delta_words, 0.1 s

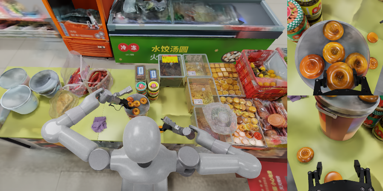R 125 1144 435, -68 55 49, 48 -16 86, 70. L -118 1054 560, 57 80 19, 47 -12 -88, 52. Camera 1284, -1 85 52, 100 1 0

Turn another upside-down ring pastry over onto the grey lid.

R left 1 down 2 away 1 tipaway 0 open 1 L left 2 down 3 tipaway 1 tipleft 1 close 41
